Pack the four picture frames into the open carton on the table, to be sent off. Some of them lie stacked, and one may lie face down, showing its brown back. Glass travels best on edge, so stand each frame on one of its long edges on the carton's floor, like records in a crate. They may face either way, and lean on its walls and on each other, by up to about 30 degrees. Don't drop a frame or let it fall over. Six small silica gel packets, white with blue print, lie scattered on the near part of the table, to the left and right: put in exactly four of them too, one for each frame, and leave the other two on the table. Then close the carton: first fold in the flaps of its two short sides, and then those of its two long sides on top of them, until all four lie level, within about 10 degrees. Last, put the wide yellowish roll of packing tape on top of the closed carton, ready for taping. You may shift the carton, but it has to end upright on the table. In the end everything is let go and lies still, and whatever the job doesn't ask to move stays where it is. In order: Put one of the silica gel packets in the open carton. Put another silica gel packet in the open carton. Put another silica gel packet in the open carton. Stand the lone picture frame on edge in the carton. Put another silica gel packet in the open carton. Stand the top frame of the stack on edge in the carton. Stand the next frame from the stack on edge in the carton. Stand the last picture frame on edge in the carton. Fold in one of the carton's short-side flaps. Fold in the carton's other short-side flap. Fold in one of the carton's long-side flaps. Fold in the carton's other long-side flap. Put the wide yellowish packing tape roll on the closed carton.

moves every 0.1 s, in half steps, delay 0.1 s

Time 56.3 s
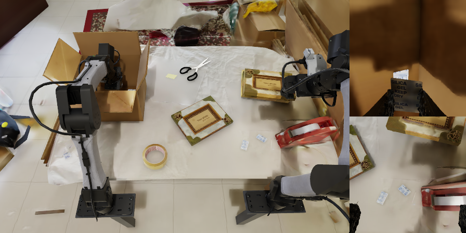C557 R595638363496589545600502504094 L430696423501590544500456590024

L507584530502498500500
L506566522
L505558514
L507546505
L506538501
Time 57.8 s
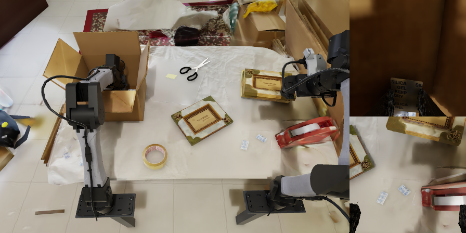C557 R595638363496589545600502504094 L431708426501590544500456590024

hold
L497504494
L498504496
L498504496
L498504496
L498502496
hold
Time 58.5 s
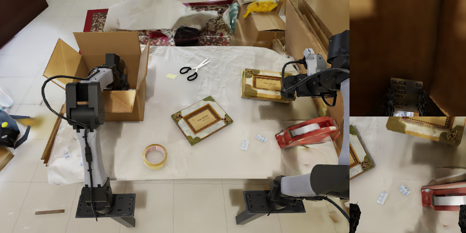C557 R595638363496589545600502504094 L431708426501590544500456590024

hold
hold
L500500498500500500517
L500498500500500500517
L500500500500500500511
hold
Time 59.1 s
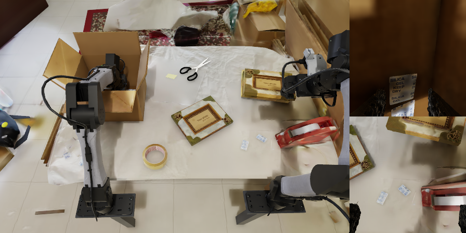C557 R595638363496589545600502504094 L431708426501590544500456590040

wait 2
L500502496
L500502496
L501494490498500500500
L503486484496500500500
L501456470492502501500
L500428456490504501500
L494382436484512505500
L492334436489522507500
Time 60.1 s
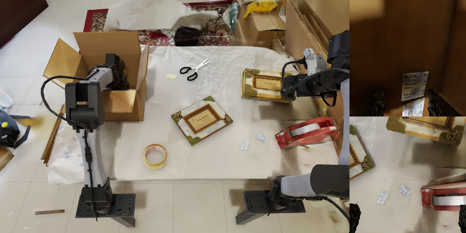C557 R595638363496589545600502504094 L431707420501594535500465594040

L487296441497532508500
L484290431497540510500
L480308409493546513500
L478328394489550513500
L479346379489554513500
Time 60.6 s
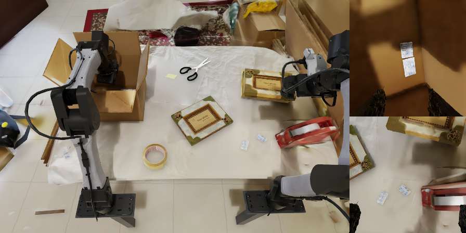C557 R595638363496589545600502504094 L427672412500594534521467592040

L481352373493558515500
L479364359497562514500
L479374353501566516500
L478402343504570518500
L477436335502572520500
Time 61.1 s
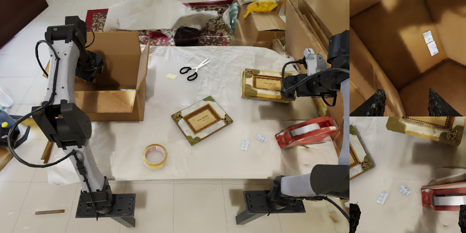C557 R595638363496589545600502504094 L419648389498595533552473581040

L479474331500574520500
L480494339502574520500
L478516349504576522500
L478530361506580524500
L473554380508580525500
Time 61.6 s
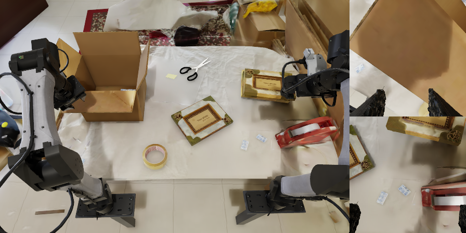C557 R595638363496589545600502504094 L411650354497597526580487558040

L469570400512582527500
L465590425513582531500
L459600443513584535500
L453610468511582537500
L444616483510580541500
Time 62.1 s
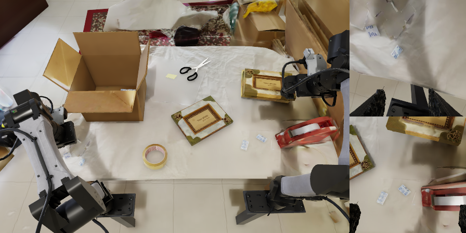C557 R595638363496589545600502504094 L404672329495598521597500525040

L443616511506578540500
L439612532504574540500
L443586557501564536500
L450568571497554532500
L466538567500542524500
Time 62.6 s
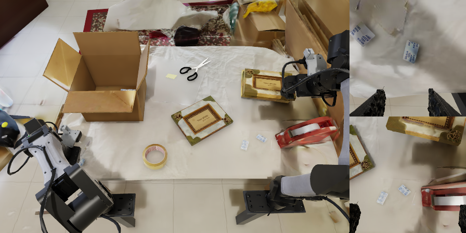C557 R595638363496589545600502504094 L398696329491598515598511486040

L481522554503530516500
L487508531507516511500
L492502523507512509500
L493498517509508507500
L497498514507508505500
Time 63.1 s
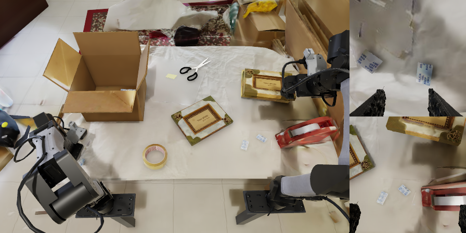C557 R595638363496589545600502504094 L396699334488598515596516476040

L499500512506506503500
L499500512506506503500
L501500510506506501500
L501500508506504501500
L503498506
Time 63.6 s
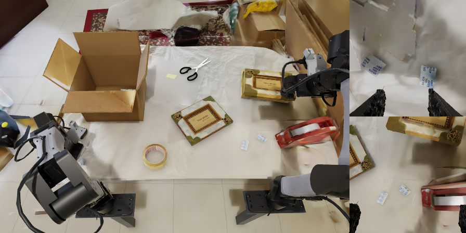C557 R595638363496589545600502504094 L395700335486598516595518474040

L502496504
L502494504
L502496502
hold
hold
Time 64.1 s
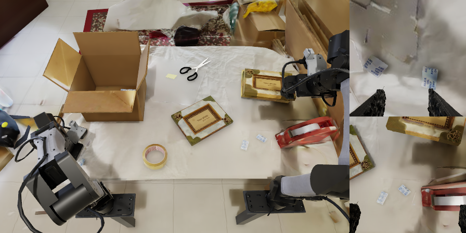C557 R595638363496589545600502504094 L395699335485597518595519474040

hold
hold
hold
hold
hold
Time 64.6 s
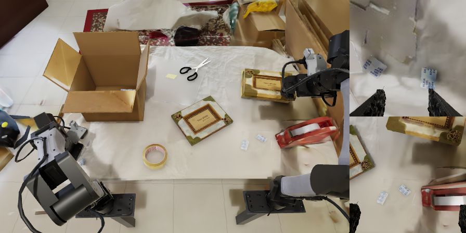C557 R595638363496589545600502504094 L395699336486597518595518474040

hold
L502508498496500496500
L502514496493500495500
L505532493485500489500
L509548489478500484500
L511554487476500482500
L511546487479500486500
L507534489483500487500
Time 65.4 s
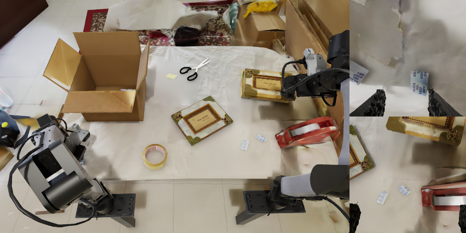C557 R595638363496589545600502504094 L397707334495600508596507472040

L507528489485500489500
L505524490487500491500
L505520491489500493500
L503516494491500495500
L505516493491500495500
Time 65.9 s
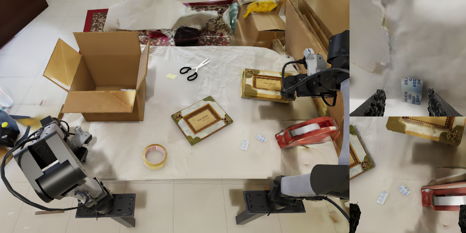C557 R595638363496589545600502504094 L398710333499600503596502472040

L505512491491500495500
L505510491491500495500
L503510492491500495500
L503508494493500495500
L503508494494500497500
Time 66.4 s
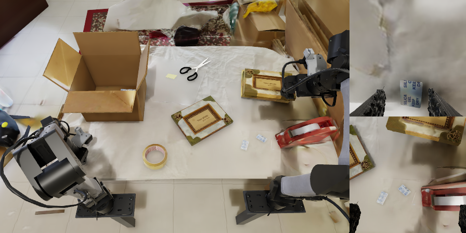C557 R595638363496589545600502504094 L398711333499600502596501472040

L503506494494500497500
L503506494494500497500
L502502496
L502502496
L502502496
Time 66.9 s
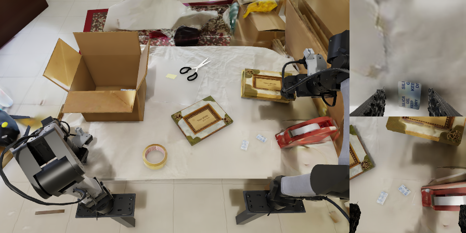C557 R595638363496589545600502504094 L398712332500600501596500472040

L502502496
L502502496
L502502496496500498472
L502502496496500498472
L500502496496500500485
hold
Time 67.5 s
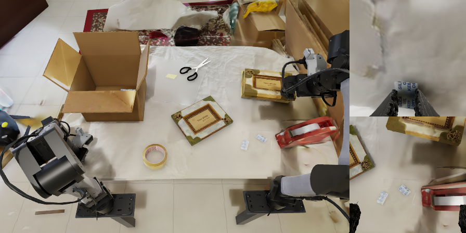C557 R595638363496589545600502504094 L399712332501600500596499472017

hold
hold
L498502498498500500506
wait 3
L496496500500500502500
L494490503503500506500
L489476509509500509500
L485462513515500515500
L482450518522500520500
L480444520524500522500
L487460511515500515500
L492478505507500509500
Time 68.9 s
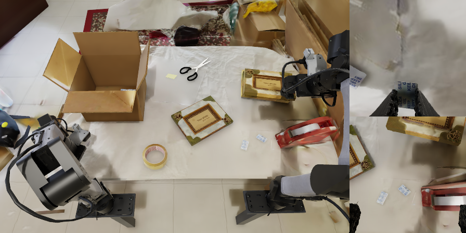C557 R595638363496589545600502504094 L396705335493599511596510472017

L494488503
L496490500
L496490500
L496490500
L494490501
L496492500
L496494500
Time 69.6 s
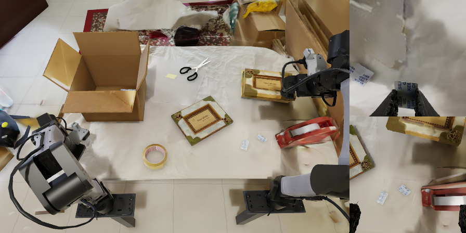C557 R595638363496589545600502504094 L396704335492599513595512472017

hold
hold
hold
L502490498504498500500
L506480497508500499500
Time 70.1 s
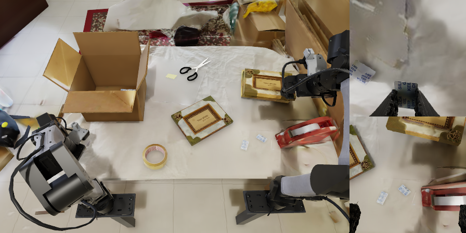C557 R595638363496589545600502504094 L396703335491599513595513472017

L517444468516484495500
L527416439523470486500
L538380448526450478500
L546360478525440470500
L554354523521436464500
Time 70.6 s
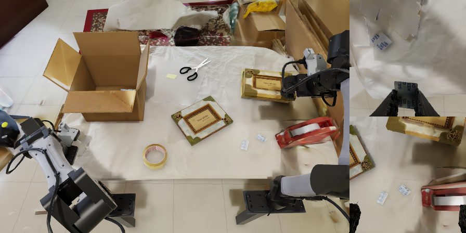C557 R595638363496589545600502504094 L396683329485596525598517494017

L558362545519430462500
L560374567517428460500
L555386579512422459500
L545404600511418461500
L539420617511416463500
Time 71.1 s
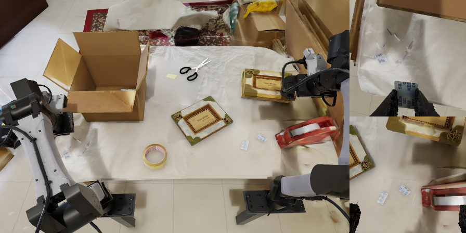C557 R595638363496589545600502504094 L407653345490593536596499527017

L534448633509416467500
L531468646509416469500
L528492658507416471500
L525508664510418473500
L523530667512420475500
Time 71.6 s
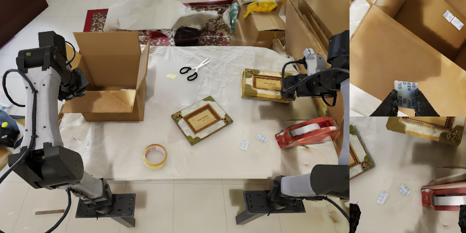C557 R595638363496589545600502504094 L417645375492592538576481562017

L521544669514420477500
L519566669520422476500
L519582671524424478500
L516606657526426478500
L514618651530430477500
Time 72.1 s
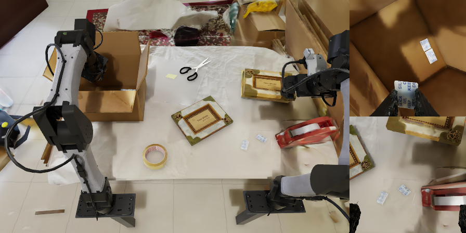C557 R595638363496589545600502504094 L424659403489592537542471586017

L506634636530434477500
L501654620526440478500
L491666601522450480500
L486666588520458482500
L482644570517470488500
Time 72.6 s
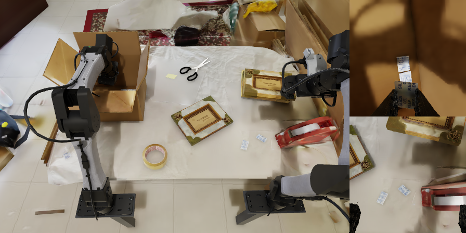C557 R595638363496589545600502504094 L426686419488591541509460591017

L479624562513478493500
L482600550512486497500
L481592538508490499500
L480578524504492500500
L480568518500492500500
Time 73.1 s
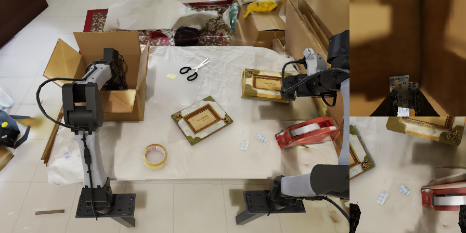C557 R595638363496589545600502504094 L426701425489589544503456590017

L481554512500492500500
L483548508500492500500
L483540508500492500500
L484540505500492500500
L484542503500494500500
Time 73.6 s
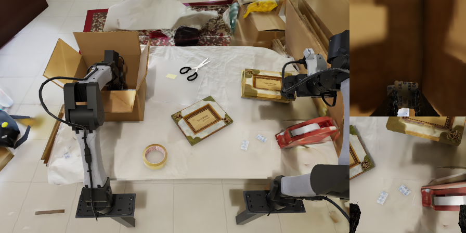C557 R595638363496589545600502504094 L425703426488589544503456590017

L482542504500494500500
L484538501498494500500
L490528501
L496510502
hold
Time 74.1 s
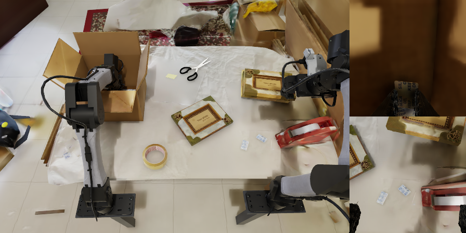C557 R595638363496589545600502504094 L423709426487589543500456590017

L500496500
hold
hold
L502496498
L502496500
L502496500
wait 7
R492510505500512502466 L500498498500500500532
R487518509499524506466 L500498498500500500532
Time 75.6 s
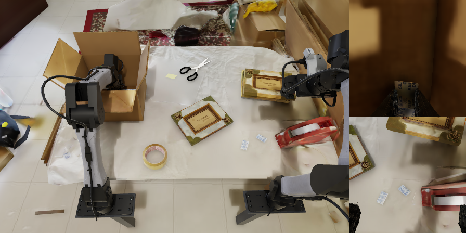C557 R595638363496589545600502504078 L423708427487589544500456590030

R457548514495542512482 L500498496498500500518
R435568518491554517500 L501508484492500501500
R413586518490564519500 L502498478490500501500
R410586522492570519500 L501490472488500501500
R408590524492574519500 L502462460486500501500
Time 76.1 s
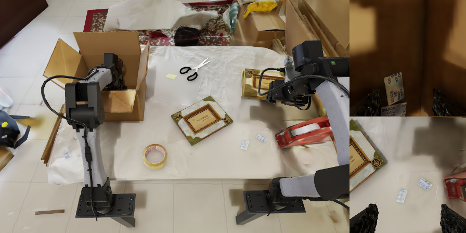C557 R579653363496594535598511481061 L423707428487588546500454589048

R406598528488574521500 L504436449484500501500
R404606531486574521500 L509388443486506503500
R402608529484574520500 L514342451495510507500
R400606527484572520500 L510306455501518508500
R398608525484570520500 L507298449501524508500
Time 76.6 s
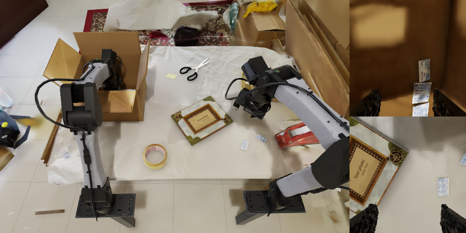C557 R557673365496597523582516446061 L424693417486593535502465594048

R399608519483568518500 L494314432497530508500
R399608513482564520500 L483334417493534509500
R412594508481554516500 L473352404491536507500
R428582504483544514500 L465360397494538505500
R452558500487532509500 L459376383496540502500
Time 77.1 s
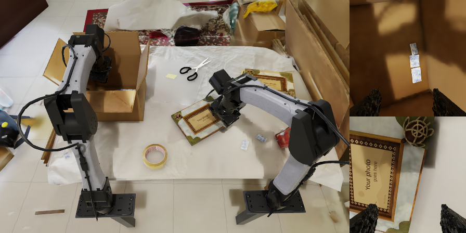C557 R540693368494599513559514420061 L419662405486593534518468593048

R466538499492520505500 L461390375498544502500
R480518498494512503500 L462414365500546502500
R488512495496506500500 L463440359498548502500
R491510495 L465472355496550502500
R491508495 L465486361498552504500
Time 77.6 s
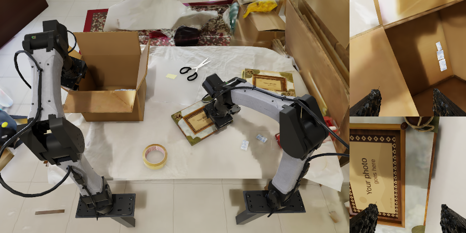C557 R536697369492599512551514415061 L407646376489594533536473589048

R493508495 L462506367499554506500
R493510493 L459516375501556508500
R494508497 L450538390501556510500
R496504498 L443556405501556514500
L438584435499554516500
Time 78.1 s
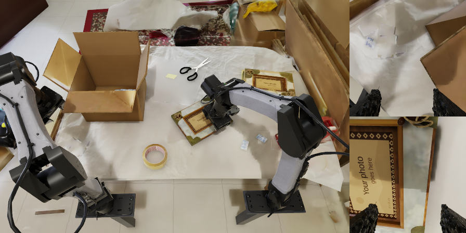C557 R535698368493599510551512415061 L394653345492597525553483583048

L427600468502552522500
L424616509504550526500
L420624531504546528500
L424622549502540528500
L425626557500534526500
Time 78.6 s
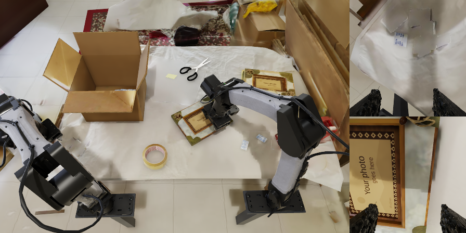C557 R535698368493599510551513415061 L386680336495599516572493569048

L437610556500528524500
L450590551502524520500
L466558547505520516500
L475540538505516512500
L481522530507510509500
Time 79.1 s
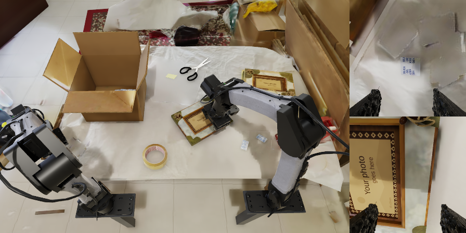C557 R535698368493599510551513415061 L381698340492599510579501561048

L486512525507508507500
L488506523509508507500
L490506521507508505500
L492506521507506505500
L492506521506506503500
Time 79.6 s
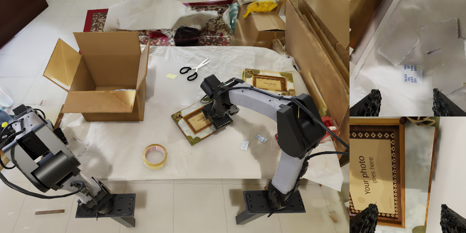C557 R535698368493599510551513415061 L380699341490599510580502560048

L493506517506506503500
L495506512506504501500
L499502508
L501500506
hold
